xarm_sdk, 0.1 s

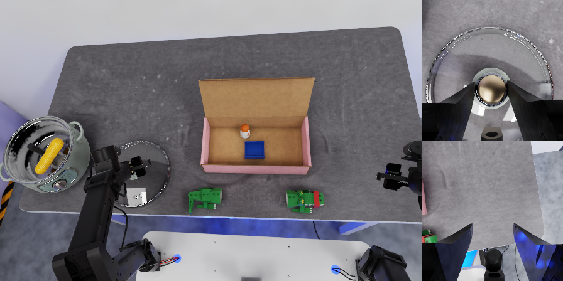R 215 -374 173, 41 -7 -91, -18 -98 0, 58. L 276 395 61, 47 13 -87, 32 -95 3, 46. Camera -13 2 944, 40 14 -91, 4 -99 -13
right.set_servo_cartesian([215.1, -373.9, 172.6, 179.9, -24.4, -10.2])
right.set_gripper_position(559)
left.set_servo_cartesian([276.0, 394.9, 60.7, 178.2, -29.0, 19.4])
left.set_gripper_position(442)

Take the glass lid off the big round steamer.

right.set_servo_cartesian([215.0, -373.9, 172.5, 179.9, -24.4, -10.1])
right.set_gripper_position(560)
left.set_servo_cartesian([269.0, 398.0, 54.5, 179.9, -27.6, 19.2])
left.set_gripper_position(631)
